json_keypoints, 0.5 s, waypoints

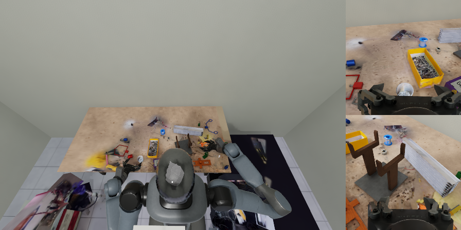R 438 -225 131, 48 53 -70, 76 -65 3, 72. L 300 327 137, 79 -22 -58, -27 -96 0, 103. Camera -122 -9 1254, 62 3 -78, 1 -100 -3
{"right": {"points": [380.3, -288.1, 214.9, 402.8, -194.9, 129.2, 472.9, -255.0, 132.0]}, "left": {"points": [205.3, 353.3, 205.9, 283.3, 267.9, 136.6, 316.1, 386.6, 136.6]}}

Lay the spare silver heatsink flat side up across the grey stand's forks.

{"right": {"points": [539.0, -235.7, 234.2, 512.8, -174.0, 124.6, 602.1, -193.9, 130.4]}}
